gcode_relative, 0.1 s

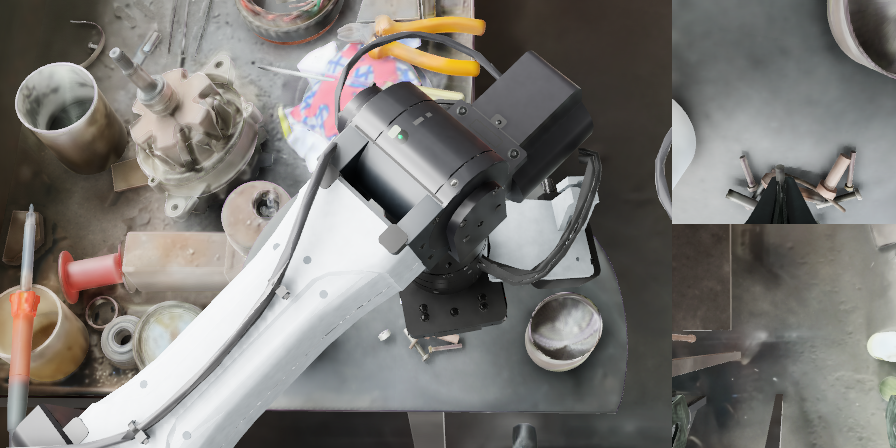R 277 -276 306, 47 0 -88, -2 -100 -1, 98. L 249 -7 245, 13 -3 -99, -98 -17 -12, 3. Camera 3 -8 905, 41 12 -91, 3 -99 -11

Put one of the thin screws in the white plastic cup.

T2 G91 G1 X-0.4 Y-0.1 Z-0.1 A0.1 B-0.1 C0.0 S0.0
